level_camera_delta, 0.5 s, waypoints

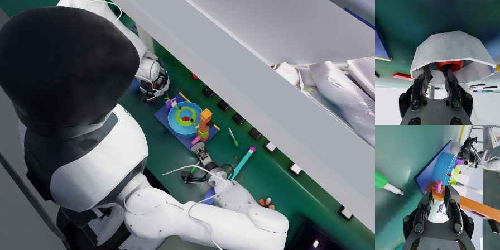R 43 1067 291, -43 40 81, -30 -91 29, 29. L -148 1107 632, 8 96 25, -95 0 31, 27. Camera 1131, 0 94 35, 100 0 0

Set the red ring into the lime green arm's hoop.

R500500500499500500501 L500503500500500500496
